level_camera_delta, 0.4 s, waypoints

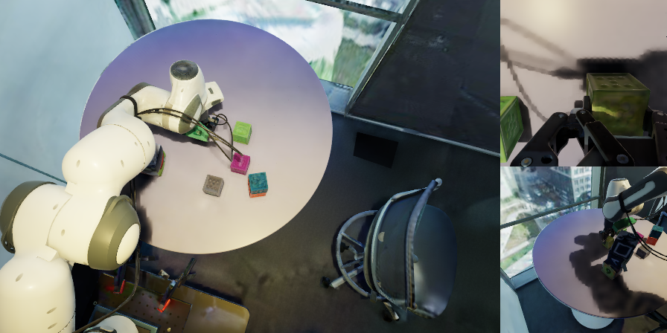R -173 1020 459, -3 100 -2, -95 -3 32, 55. Camera 1051, 0 95 30, 100 0 0

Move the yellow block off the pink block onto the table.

R503503507501502496460
